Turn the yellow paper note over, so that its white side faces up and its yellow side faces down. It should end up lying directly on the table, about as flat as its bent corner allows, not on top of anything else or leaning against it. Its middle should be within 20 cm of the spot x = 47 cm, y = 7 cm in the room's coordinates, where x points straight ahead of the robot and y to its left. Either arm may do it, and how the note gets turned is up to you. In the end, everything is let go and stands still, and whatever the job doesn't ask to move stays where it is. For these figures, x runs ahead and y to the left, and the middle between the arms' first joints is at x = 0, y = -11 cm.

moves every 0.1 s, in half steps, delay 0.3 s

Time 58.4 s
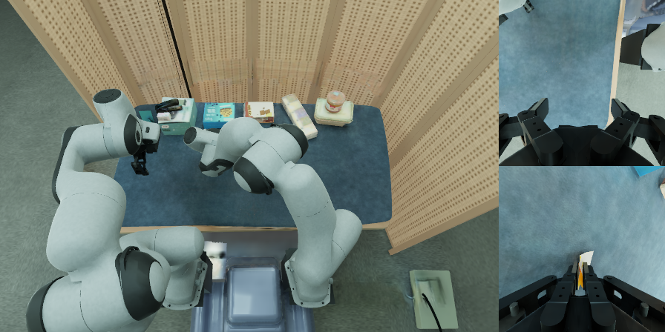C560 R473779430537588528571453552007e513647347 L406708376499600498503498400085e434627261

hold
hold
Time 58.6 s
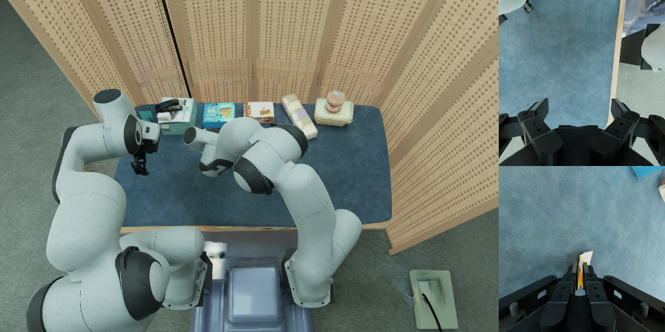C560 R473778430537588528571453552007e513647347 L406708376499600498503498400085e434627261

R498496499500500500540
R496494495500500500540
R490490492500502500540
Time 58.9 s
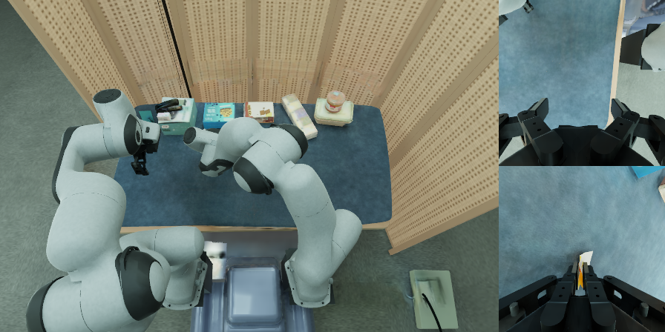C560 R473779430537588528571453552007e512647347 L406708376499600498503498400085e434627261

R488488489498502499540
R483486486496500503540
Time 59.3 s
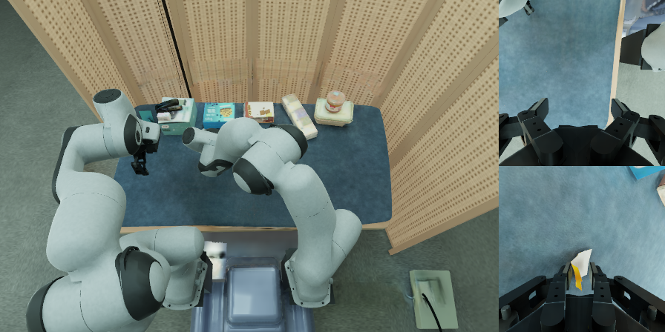C560 R472778430538588529571453552026e512647346 L406708376499600498503498400085e434627261

R474482477492500511534
R474472477486500517525
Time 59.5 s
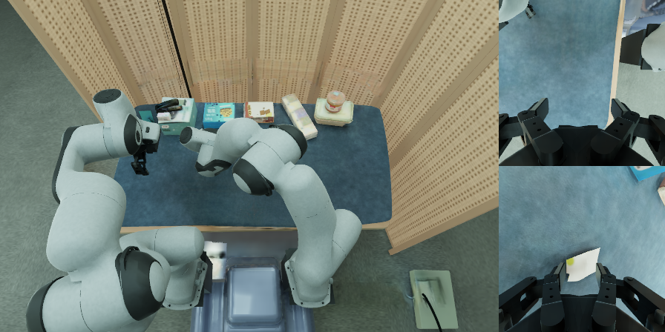C560 R469776428537589528572454552047e512647345 L406708376499600498503498400085e434627261

R474464477483500523516
R483448481481500526508
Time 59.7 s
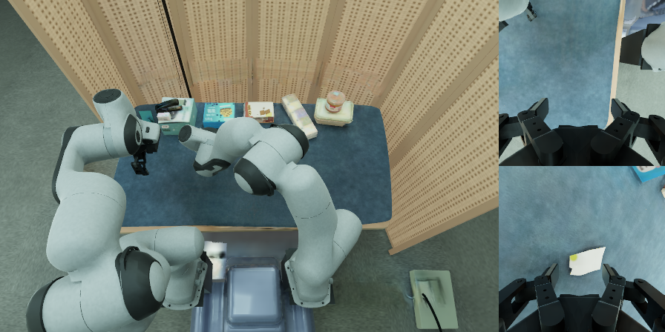C560 R467774426534590526573457553064e513645345 L406708376499600498503498400085e434627261

R485442482481498526500
R486432483478498527500
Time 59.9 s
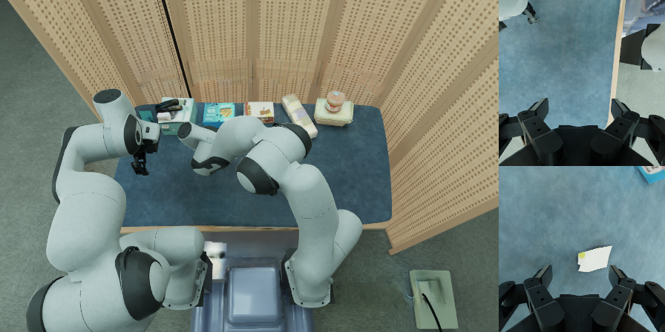C560 R463772424528593521576465555081e516643345 L406708376499600498503498400085e434627261

R489424487478500527500
R498452492487500516500
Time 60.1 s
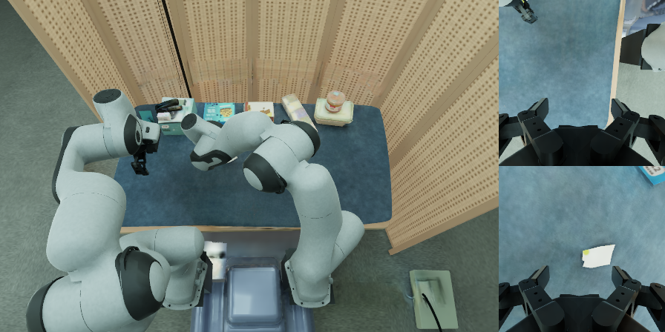C560 R461766423520597515579475557085e520640344 L406708376499600498503498400085e434627261

R501486494494498506500
R496512491
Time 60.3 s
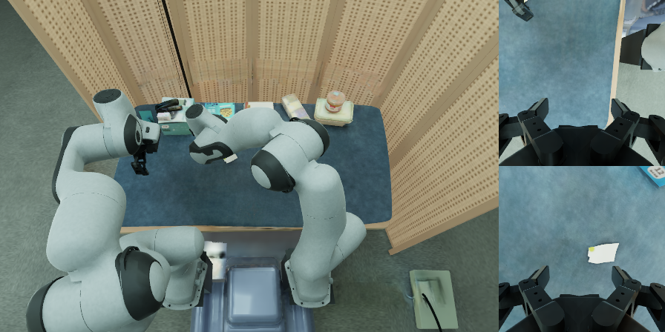C560 R460759421510599508580487558085e525636343 L406708376499600498503498400085e434627261

R496508498
R501496503
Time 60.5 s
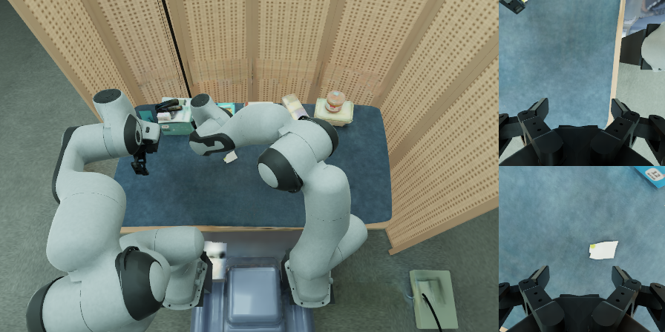C560 R460754421506600504581493558085e528634342 L406708376499600498503498400085e434627261

R500496500
hold
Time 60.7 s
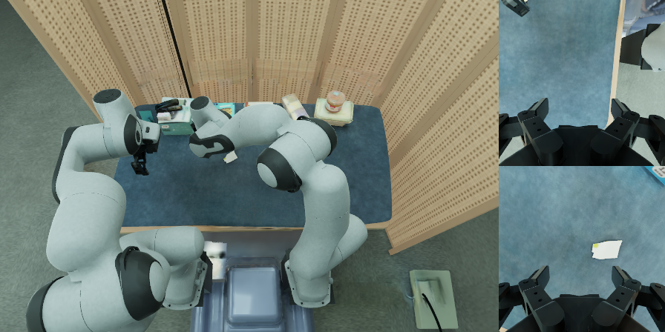C560 R460755420506600504580493559085e528635343 L406708376499600498503498400085e434627261

hold
hold
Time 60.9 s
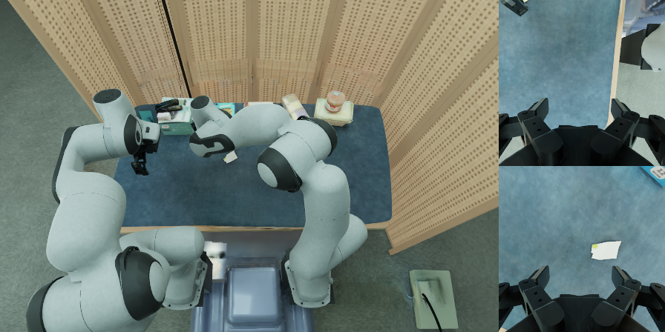C560 R460755421505600504581493559085e528635342 L406708376499600498503498400085e434627261

hold
hold
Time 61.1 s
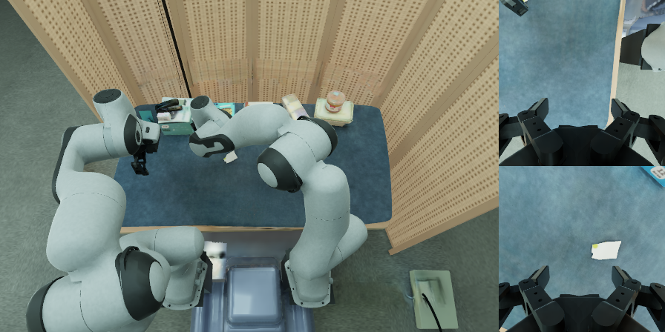C560 R460755421505600504581493559085e528635342 L406708376499600498503498400085e434627261

hold
hold
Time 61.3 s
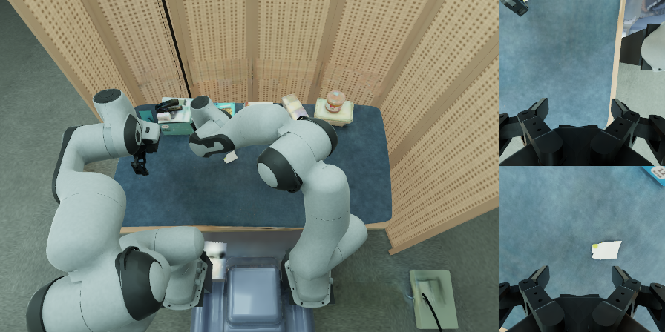C560 R460755421505600504581493559085e528635342 L406708376499600498503498400085e434627261

hold
hold
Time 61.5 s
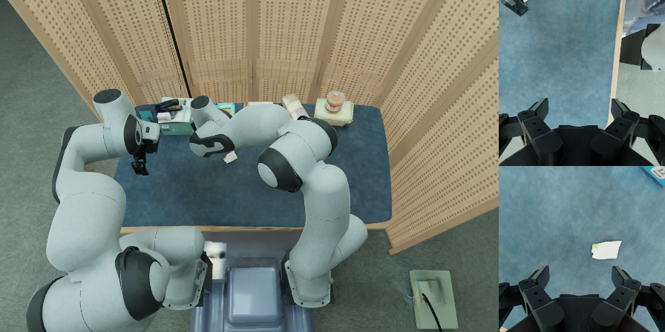C560 R460755421505600504580493559085e528635342 L406708376499600498503498400085e434627261

hold
hold
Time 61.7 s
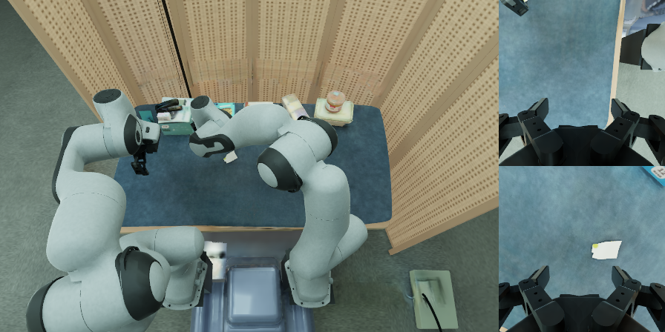C560 R460755421505600504580493559085e528635342 L406708376499600498503498400085e434627261

hold
hold
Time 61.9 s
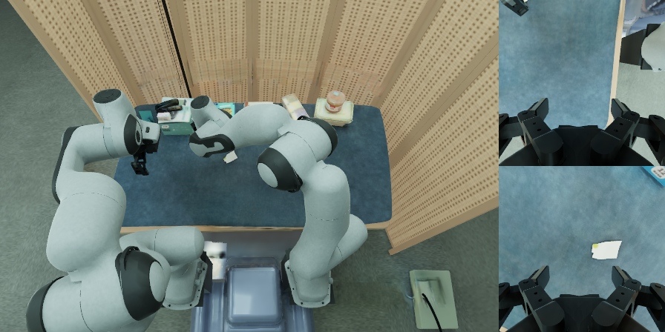C560 R460755421505600504580493559085e528635342 L406708376499600498503498400085e434627261

hold
hold
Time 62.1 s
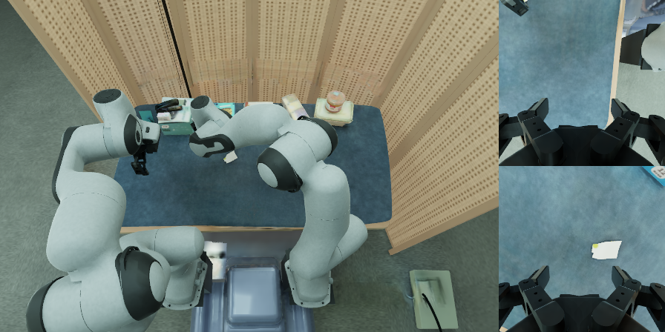C560 R460755421505600504580493559085e528635342 L406708376499600498503498400085e434627261

done
